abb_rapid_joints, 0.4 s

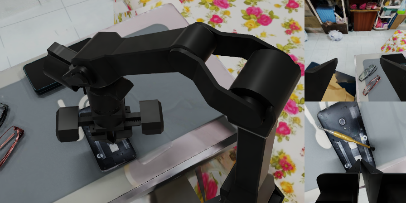R joints 32 99 60 -51 0 52, 243 -77 33, 0 0 -100, -33 -94 0, 0. L joints 1 70 74 -43 1 0, 355 231 289, 77 -2 -63, 0 -100 2, 86. Camera -123 7 728, 50 -23 -84, -42 -91 -1
T_ROB_R: MoveAbsJ [32.2,98.7,59.9,-51.3,0.0,51.6], vmax, fine, tool0;
T_ROB_R: g_MoveTo 0.2;
T_ROB_L: MoveAbsJ [0.7,69.9,73.6,-43.0,1.2,-0.5], vmax, fine, tool0;
T_ROB_L: g_MoveTo 86.0;

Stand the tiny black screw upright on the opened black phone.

T_ROB_R: MoveAbsJ [32.6,99.1,59.3,-50.3,-0.4,51.7], vmax, fine, tool0;
T_ROB_R: g_MoveTo 0.0;
